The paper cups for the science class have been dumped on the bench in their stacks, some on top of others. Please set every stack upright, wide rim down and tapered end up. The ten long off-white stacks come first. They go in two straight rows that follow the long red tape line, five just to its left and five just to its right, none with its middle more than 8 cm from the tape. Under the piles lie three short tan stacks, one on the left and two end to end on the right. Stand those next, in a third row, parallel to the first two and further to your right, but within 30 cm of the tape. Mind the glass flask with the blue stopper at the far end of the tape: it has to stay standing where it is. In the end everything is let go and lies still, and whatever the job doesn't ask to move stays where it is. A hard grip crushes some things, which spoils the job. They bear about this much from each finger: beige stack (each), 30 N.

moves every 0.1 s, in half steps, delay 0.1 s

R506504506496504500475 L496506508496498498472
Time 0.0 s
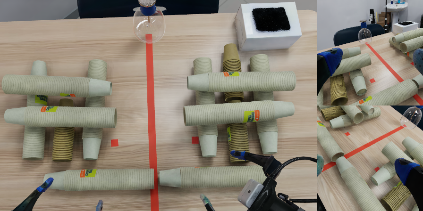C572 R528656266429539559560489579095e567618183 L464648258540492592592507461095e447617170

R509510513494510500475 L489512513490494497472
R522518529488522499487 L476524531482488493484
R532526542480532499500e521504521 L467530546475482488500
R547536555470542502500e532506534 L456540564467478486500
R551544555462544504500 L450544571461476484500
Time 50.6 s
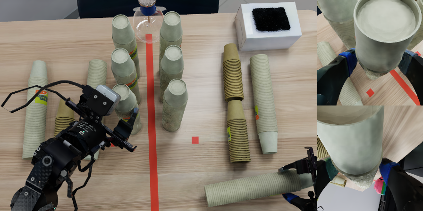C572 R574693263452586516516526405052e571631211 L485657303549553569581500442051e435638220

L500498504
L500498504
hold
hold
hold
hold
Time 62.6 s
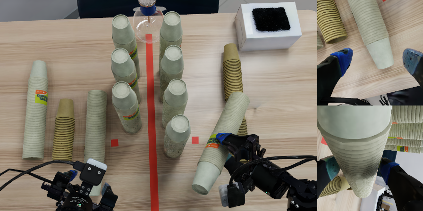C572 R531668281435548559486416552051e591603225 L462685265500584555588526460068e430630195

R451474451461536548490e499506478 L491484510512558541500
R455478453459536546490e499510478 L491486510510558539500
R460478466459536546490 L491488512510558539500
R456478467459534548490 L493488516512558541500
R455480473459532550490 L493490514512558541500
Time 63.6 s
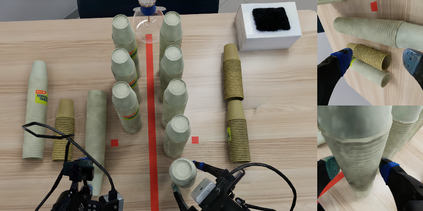C572 R511662266437541566570494571051e588611218 L462681269510576564483565426068e417620206

R490536505501504510490e479536483 L489508511508558539500
R496530502e485524485 L491510512508560537500
R498512500 L489514511506560536500
R496502500 L487514513504560538500
R496498500 L487514513504560538500
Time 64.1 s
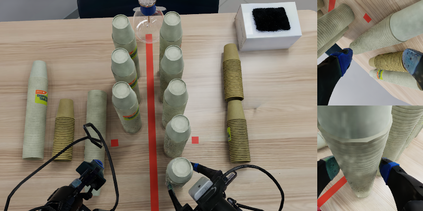C572 R510668267437538567573500569051e584618215 L462685269520578559430553452068e414617213

R496498500 L489512513502558536500
R496498500 L489512511500552536500
R496498500 L489510513500548534500
L493506514501532524500
L493502512501520516500
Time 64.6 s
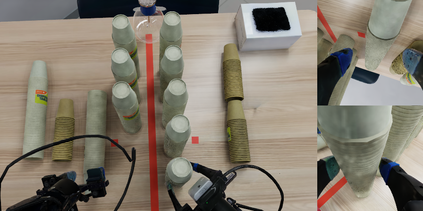C572 R509668267436538567573500569051e584618215 L460690270520586547404527491068e413615220

L500498508502510506500
L497496510
L498496508
hold
hold
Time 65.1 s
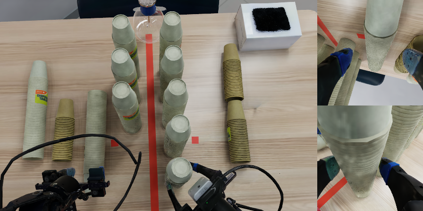C572 R509668267436538567572500569051e584618215 L460690270519587546403523498068e413614223

hold
R500500500498500500527 L498514506
R500500500498498500527 L501528512
R500500500500500498519 L507546522500502500500
L516556529
R513496489 L514546527
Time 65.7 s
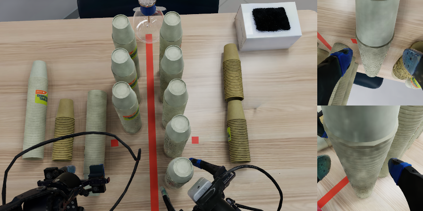C572 R509668267435537567572500570077e585617215 L458697273517587546402521497068e415617225

R521492477 L519530521
R547482457 L514514509500502498472
R563474444498500496500 L508504504500502498472
R583498479503500476500 L504500500500502498484
R593520520508502462500 L502500500500502500489
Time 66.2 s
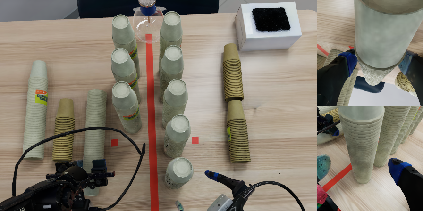C572 R518664259436538567572498570077e589608215 L460702277518587546402521498051e418621228

R586540569508512460500 L502500500500502500489
R574554597504520462500 L502500500500500500489
R557550616498528474500 L502490500
R549550619491534481500 L502478500
R545546621485540489500e463576510 L504460500500500496490
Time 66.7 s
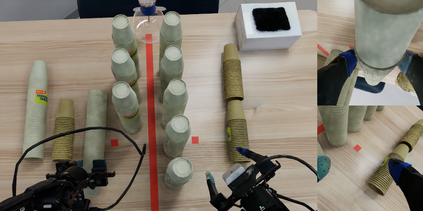C572 R537676278461554574578476558077e589609218 L461701276519587545402522499051e418621228

R545546621478546495500e455580523 L500448504500496494490
R545540619474550502500 L498456508502492494490
R543536615472550506500 L500468508502492494490
R540526599471548510500 L500484504
R535520582473546514500 L500492502
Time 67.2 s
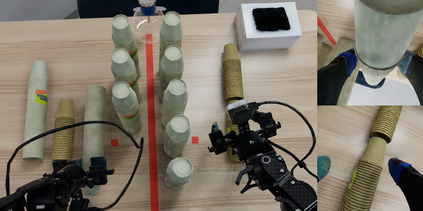C572 R547687305490572569595486528077e578625227 L462693277521587545404526496051e415617227

R528514562479538513500
R523512547483530513500
R516508529489522509500
R513504519494514506500
R504504506496506504500
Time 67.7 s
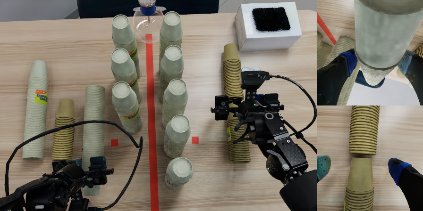C572 R553690317499581559600499503077e569629238 L462692277521586545404526495051e415617227

R504502504
R500500500
hold
hold
L504494500500496496490
L508490502499490490490
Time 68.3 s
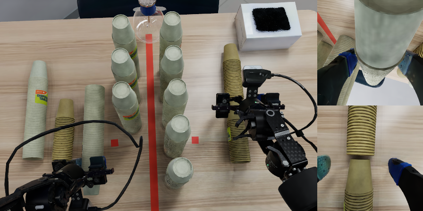C572 R553691318499582557600500501077e569629239 L462692277521586546404527495051e415617226

L518478503497476478490
L524468499496466468490
L534458498494460458490
L534456496491456451490
L536452496489456447490
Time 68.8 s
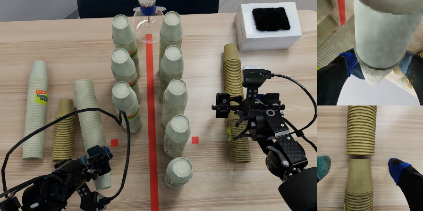C572 R553691318499582557600500501077e569629239 L468683280530580552419550469051e414617223

L534454494487456449490
L532454494485456449490
L534454494485458447490
L530458494483458449490
L526462494481458449490
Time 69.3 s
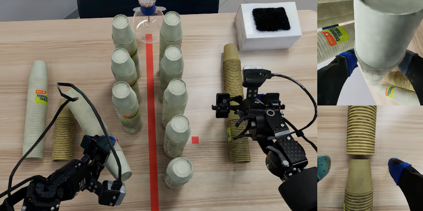C572 R553691318499582557600500501077e569629239 L475670281542569559467573439051e414617217

L526466494479458449490
L522470493475460448490e512518471
L522472493475460446490e516522469
L522474493475458446490
L525478491471462446490
